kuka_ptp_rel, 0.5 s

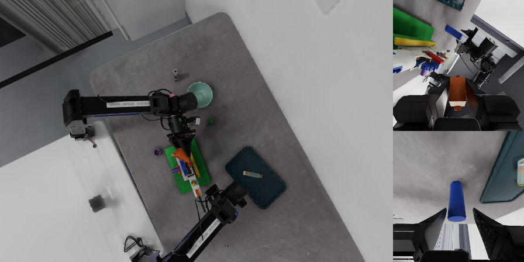R joints 12 121 104 -70 28 -87, 433 -294 102, 13 -49 -86, 98 18 4, 59. L joints -19 117 94 -30 78 -68, 374 -4 213, -20 -96 -19, 49 -26 83, 30. Camera 413 -17 936, 5 10 -99, 88 -47 0

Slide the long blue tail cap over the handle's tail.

R: PTP_REL {A1 -0.19, A2 -0.04, A3 0.26, A4 -0.26, A5 -0.39, A6 -0.26}
R: GRIP(59.6)
L: GRIP(0.0)
